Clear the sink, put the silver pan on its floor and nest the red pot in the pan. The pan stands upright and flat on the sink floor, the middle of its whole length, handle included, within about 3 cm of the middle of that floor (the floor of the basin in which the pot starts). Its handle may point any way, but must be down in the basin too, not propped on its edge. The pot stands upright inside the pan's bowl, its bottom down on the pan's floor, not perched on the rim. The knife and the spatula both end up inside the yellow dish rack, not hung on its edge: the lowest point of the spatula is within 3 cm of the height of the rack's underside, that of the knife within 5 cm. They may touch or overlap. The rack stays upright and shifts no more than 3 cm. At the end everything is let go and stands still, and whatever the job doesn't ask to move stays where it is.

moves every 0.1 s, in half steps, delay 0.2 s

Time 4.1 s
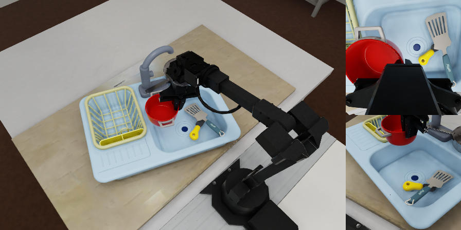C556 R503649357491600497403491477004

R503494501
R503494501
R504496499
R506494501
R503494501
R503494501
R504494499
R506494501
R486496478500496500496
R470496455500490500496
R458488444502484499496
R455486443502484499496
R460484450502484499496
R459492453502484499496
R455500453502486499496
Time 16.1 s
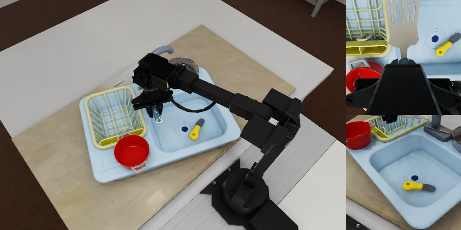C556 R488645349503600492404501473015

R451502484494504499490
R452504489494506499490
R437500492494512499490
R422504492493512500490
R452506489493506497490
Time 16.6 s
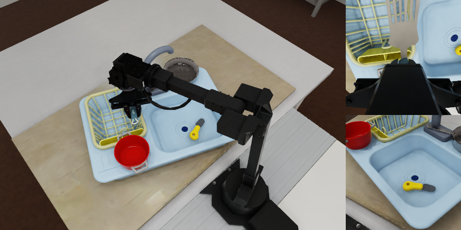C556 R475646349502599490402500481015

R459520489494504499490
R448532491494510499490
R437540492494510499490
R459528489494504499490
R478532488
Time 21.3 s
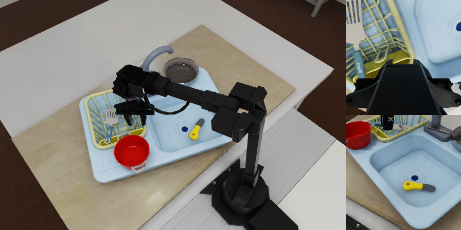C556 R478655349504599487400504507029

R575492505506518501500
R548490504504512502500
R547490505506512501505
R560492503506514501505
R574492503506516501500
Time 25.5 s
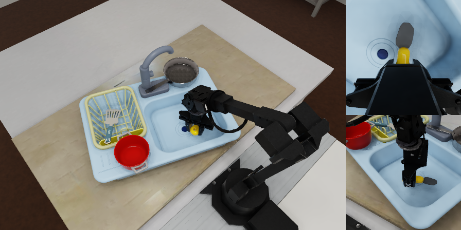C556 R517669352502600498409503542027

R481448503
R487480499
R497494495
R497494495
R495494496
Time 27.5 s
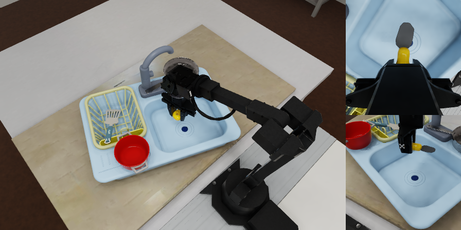C556 R502656356501600502416500555027

R427498510501518497490
R428498507499516496490
R428498507499516496490
R426498511501516497490
R428500511501516497490
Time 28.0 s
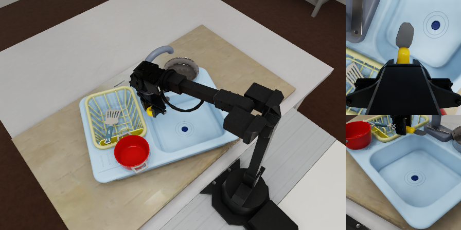C556 R485656359503600503427500569027

R428500511501518497490
R428500511501518497490
R431500512499516496490
R430508513499516496490
R428516514501518497490
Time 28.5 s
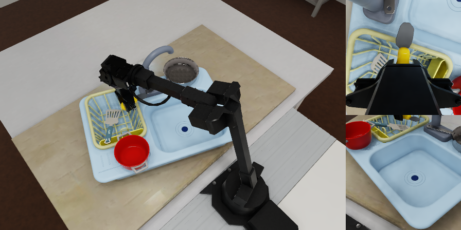C556 R467655364505600504441500581027

R436520512501516497490
R453530505501510497490
R468538502501506497490
R478536500499506496490
R480528499
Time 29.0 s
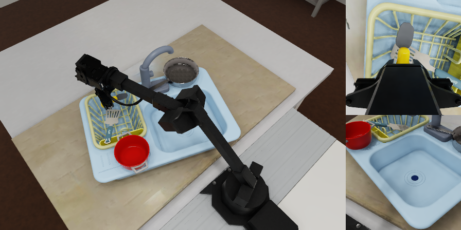C556 R453660368507600504453500588027

R489514495
R494512492
R494512492
R494514492
R494516492
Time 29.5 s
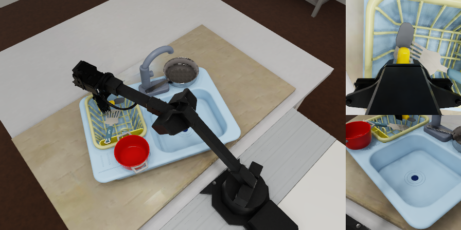C556 R450666369508600504455500589027

R496514493
R493514493500500500490
R494512494
R496508493
R496502493
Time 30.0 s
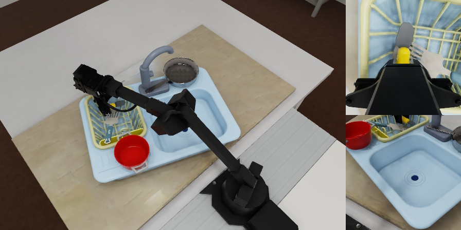C556 R450669369510599503456502590027

R496500493
R496498493
R494498492
R496498493
R496500493
R496498493
R496498493
R496498493
R496498493
R496498493
R496498493
R494498494
R496498493500500500514
R496498493501500502509
R496498493500500500506
R496498493
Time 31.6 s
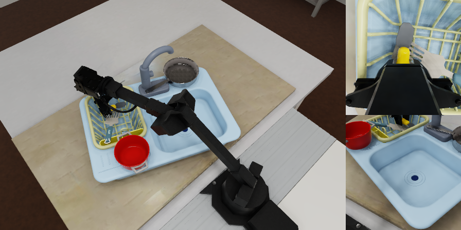C556 R450670369510599503456502590032

R494496492
R496496493
R500454493
R502410489
R529428486502502503500
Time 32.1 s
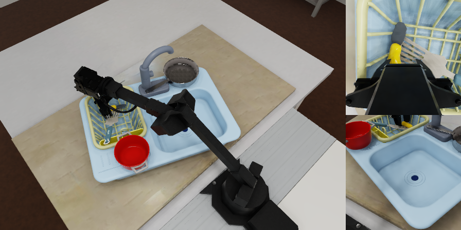C556 R450670369510599503456502590036

R553458486504504507500
R569468485503502505500
R543476493
R544480495503504505500
R560486486503504505500
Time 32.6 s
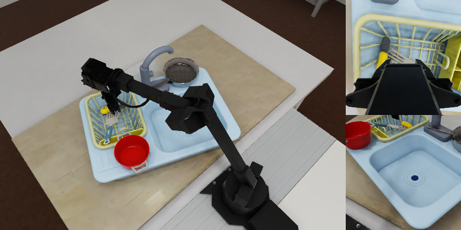C556 R459659365509600503457501590036

R573482480502506503500
R547480491503504505500
R546482501503504505500
R560486503503504505500
R574482503503506505500
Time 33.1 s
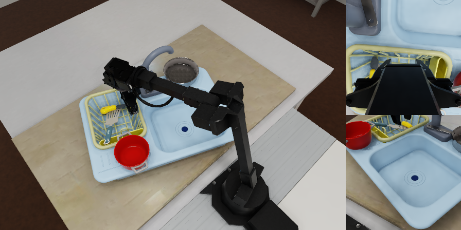C556 R472657362507600505460499591036

R548484504503504505500
R545486513503504505495
R556486523503502505495
R569486528503504505500
R544488519502504503500
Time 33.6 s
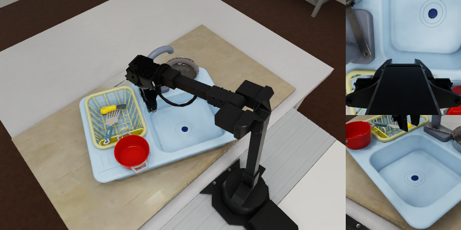C556 R486655364504600506464496593032

R537488526502504503500
R544486541503502505500
R552482549503506505500
R534486533502506506500
R524492529502504506500
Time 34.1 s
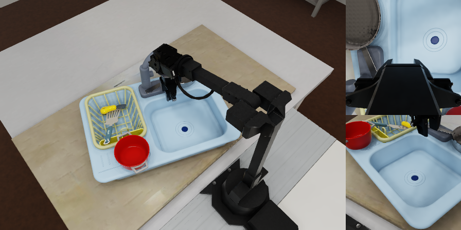C556 R499653373503600508467493594031

R524498532
R527498533503504505500
R522498529503504505500
R513500520
R508502516
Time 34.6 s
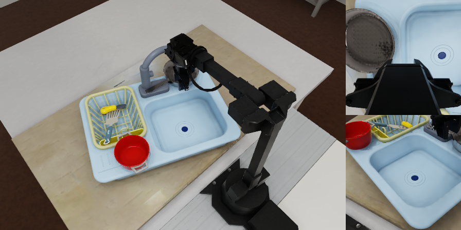C556 R507652380501599511470490595031

R506506513
R508508512501502504500
R506506508
R506506508
R506508508
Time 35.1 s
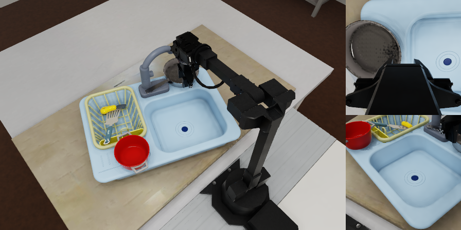C556 R510653384500599512472489595031

R503506505
R499504503
hold
hold
hold
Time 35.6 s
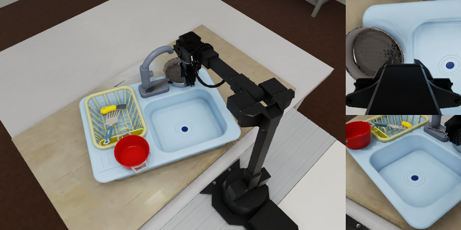C556 R511655386499599512472488595031

hold
hold
hold
hold
hold
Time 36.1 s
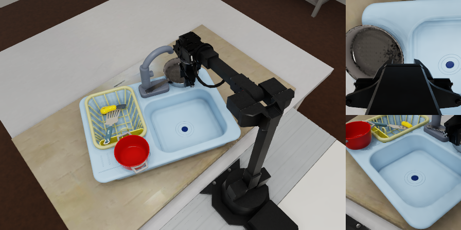C556 R511655386499599511472489595031

hold
R502522503
R503542508
R502546503
R502536503
R503518501500502500469
R503508498500502500469
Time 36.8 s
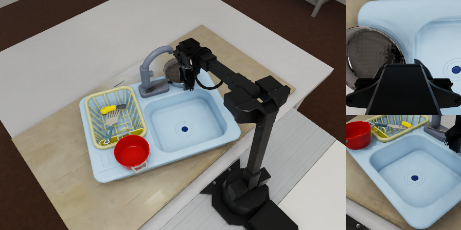C556 R510661387498599512471488595031

R502502499500500500484
R501500497500500500495
R501500497500500500495
R499500498500500500495
R502460489
R507418481
R504438488
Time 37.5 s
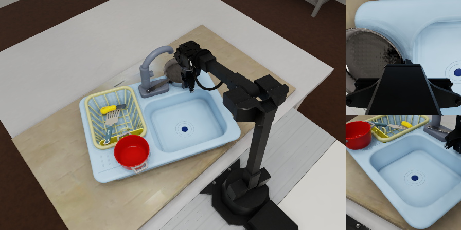C556 R511663387498599512472488595006

R499466498
R501490497
R501496497
R501496497
R499494498
R501494497
R501494497
R501494497
R498494497
R499496498
R501494497
R501494497
R510492472499486498495
R518488445500472500495
R524486431501468502495
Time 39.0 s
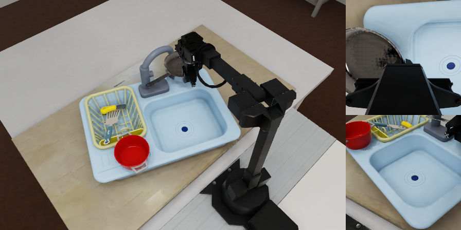C556 R512654385497599513470487594006

R527488429501468502495
R520490453501482502495
R519498456503482501495
R523504444503472501495
R518504452501480502495
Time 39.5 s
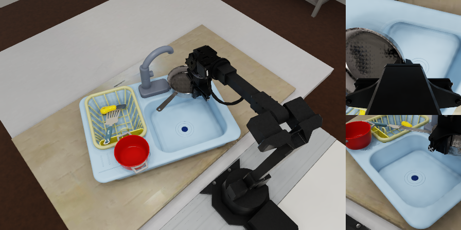C556 R517654370495600508447491584006

R515522464504486502495
R515544464503482501495
R515548461500484500495
R509546477501492502495
R504542492
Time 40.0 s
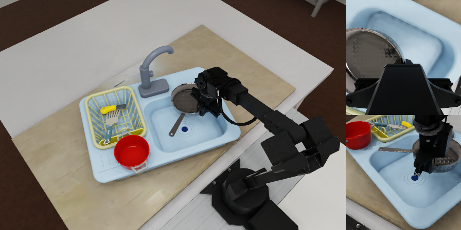C556 R522661359493600507431491572006

R502538496
R501534497
R501526497
R502520499
R502518499
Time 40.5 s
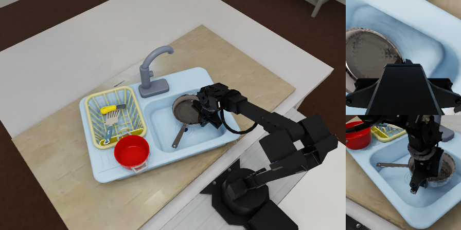C556 R523670357492599509430488570006

R501516497
R499514498
R500514500
R500516500
R501512497
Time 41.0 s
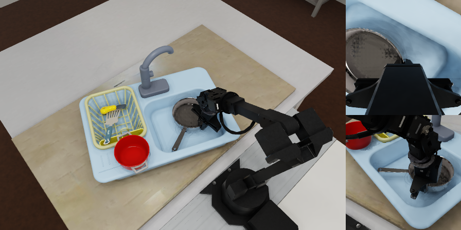C556 R523674357492599508430488570006

R501504497
hold
hold
hold
R500500500500500500520
R500500500500500500520
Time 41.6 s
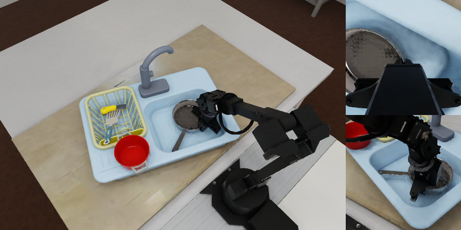C556 R523676357492599508430489570006

R500500500500500500513
hold
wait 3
R494466492500494500500
R490430485500490500500
R475434481502478499500
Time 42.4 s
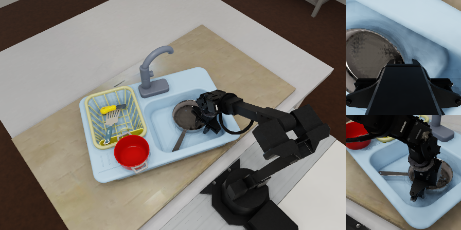C556 R523676357492599508430489570024

R456452477504464499500
R453468469502458499500
R454468470500458500500
R454468470501458497500
R453468469501460497500
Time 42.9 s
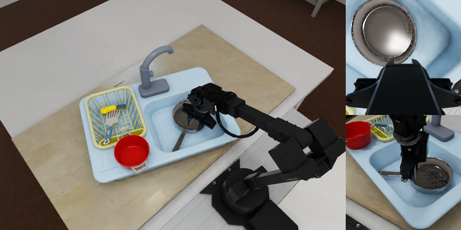C556 R515664352490599507416488552024

R453472469499458498500
R454474470499458498500
R453474469499460498500
R453474469501460497500
R455474468499458498500
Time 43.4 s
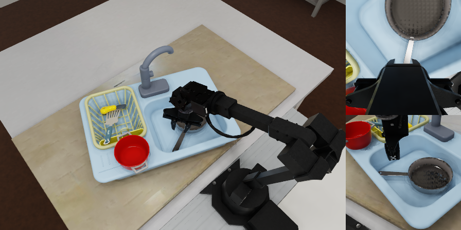C556 R504657345489599504403489520024

R455474468498458497500
R456474469499460496505
R460480469498464497505
R474488479498476497500
R479492483498478497500
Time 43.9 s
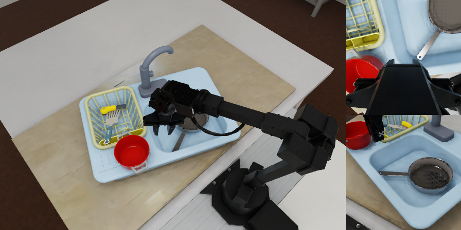C556 R494651339489599501401489489026

R479492483501476497500
R481492482501478497500
R485494484498482497500
R493498490498490497500
R493502490498488497500
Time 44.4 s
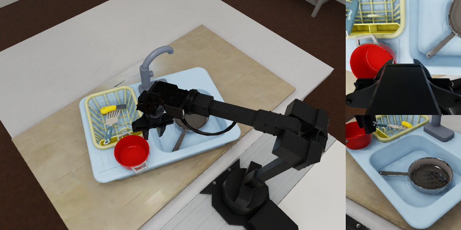C556 R487648335490599499406490469029

R491502489501484497500
R488504489501482497500
R488504489498480497500
R492504491499486498500
R497502492499494498500
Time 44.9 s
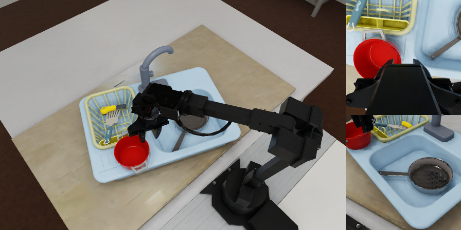C556 R485649334491600497410491458029

R498500494
R499500496
R499500496
R499500496
R499500496
R501500497
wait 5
R498524497
R497548495
R498550494
R499540496
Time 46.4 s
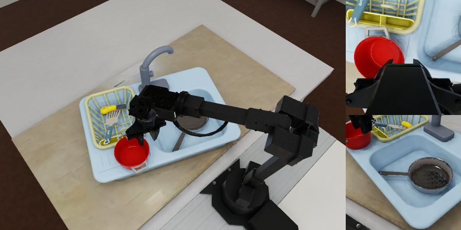C556 R484651333493600496412491454029

R499522498500498500471
R499510498500498500471
R499504498500500500485
hold
hold
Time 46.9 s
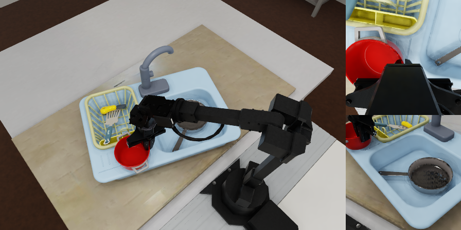C556 R484657332494600495412492453004

hold
R509468506
R516430513
R509448513
R501474512504504507497
R504494507
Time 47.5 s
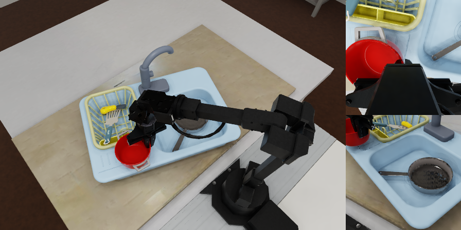C556 R484652332495600494413493451004

R503496505
R502496506
R502494506
R504496507
R502494506
R502494506
R504496507
R503496508
R502496506
R502496506
R530500516503504501497
R559504528503506501497
R551502526501508502497
R552500531501510502497
R561500534501508502497
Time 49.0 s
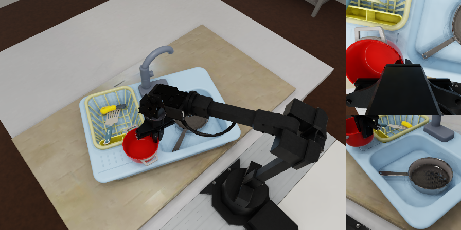C556 R491651335494600495412493452004

R570502537501512502497
R544500526501510502497
R540500528501510502497
R553500540501508502497
R564502549501514502497
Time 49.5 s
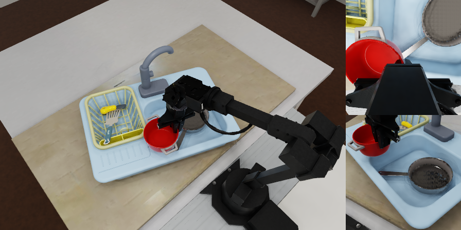C556 R503652342494600496410492456004

R542500530500512500497
R533502536500510500497
R539504551500508500497
R546504563500512500497
R530502542498510501497
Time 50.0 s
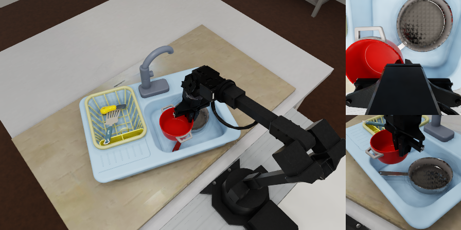C556 R513653351493600497409492460004

R524510544499510503497
R528516556501508502497
R534522566500510500497
R523514545502508499497
R517526525501506502497
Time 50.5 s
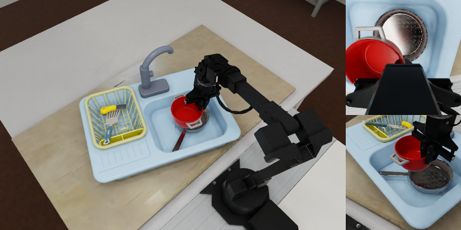C556 R520656362493600494407491464004

R513536520
R514538517502506499497
R513534508
R510524508
R510518508
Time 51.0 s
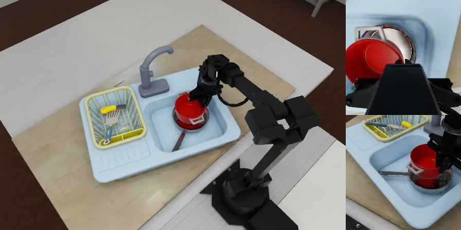C556 R523663368492600495406491466004

R508518504
R507518503
R507516503
R507516503
R507516503
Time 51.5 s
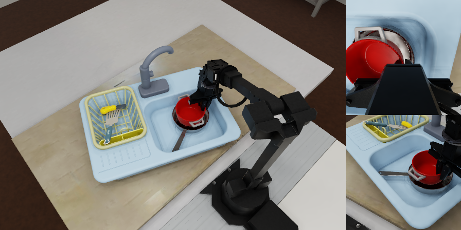C556 R523667369493600495406492467004

R508510504
R505506504
R505502504
R506502501
R505500504
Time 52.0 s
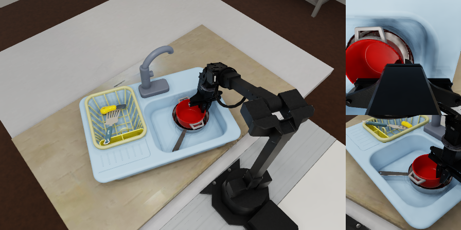C556 R524670369493600495406492467004

R506500506
R505500504
R505500504
R505500504
R505500504
R505500504
R505500504
R505500504
R506500506
R505500504
R505500504501502502517
R505498504501502502517
R505500504501504502511
R505500504
R505500504
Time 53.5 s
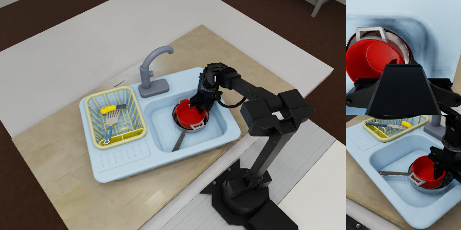C556 R524670369493600494406491467019

R505500504
R509462503
R515426504
R525402509503502501520
R536392515506502498520
R527434511506504498511
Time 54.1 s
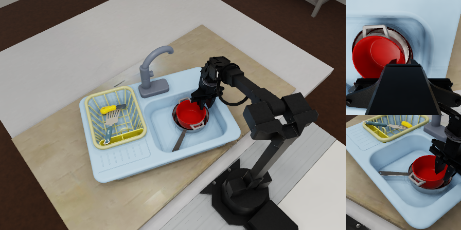C556 R524662369492599493406490467024

R514476507504504499500
R508494502
R508496502
R508498502
R509496503
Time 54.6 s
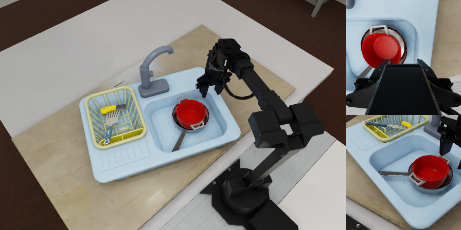C556 R527652371491599495406490468040

R509496503
R508496502
R508496502
R508496502
R508496502
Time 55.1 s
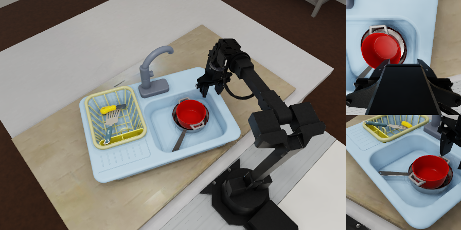C556 R527652371491599495406490468040

R508496502
R508498502
R508496502
R507496500
R508496502
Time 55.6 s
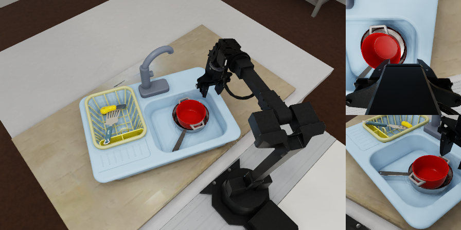C556 R527652371491599495406490468040

R508496502
R507498503
R508496504
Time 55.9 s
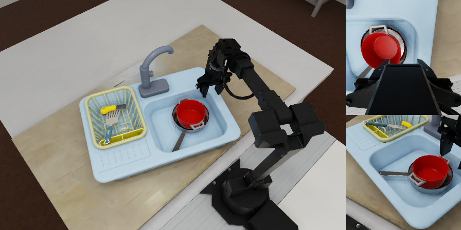C556 R527652371491599495406490468040

R508496502
R508496502
R507496503
R508496502
done
